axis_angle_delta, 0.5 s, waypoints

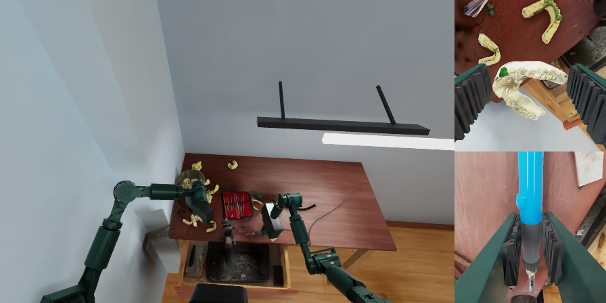R 496 -187 25, -4 15 -99, -97 -24 0, 17. L 486 148 148, 3 5 -100, -65 -76 -6, 61. Camera -77 -17 1253, 68 4 -73, 7 -100 1

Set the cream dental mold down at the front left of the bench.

right position: 0.1 0.0 -0.8; rotation: 0.15 -0.78 0.60 0.3; gripper: 0.0
left position: 1.1 5.0 -5.1; rotation: 0.12 0.11 0.99 36.6; gripper: 4.8
